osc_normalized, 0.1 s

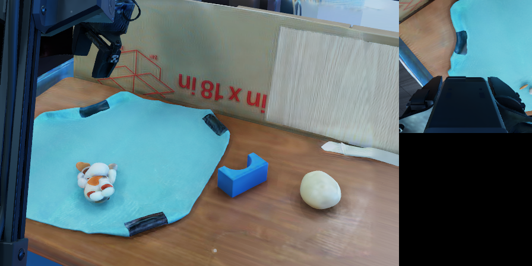R 380 208 104, -18 29 -94, -43 -88 -19, 56. Camera -129 -227 426, 73 38 -57, 46 -89 0

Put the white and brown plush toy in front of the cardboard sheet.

[-0.043, -0.028, -0.009, -0.020, -0.020, 0.092, -1.00]
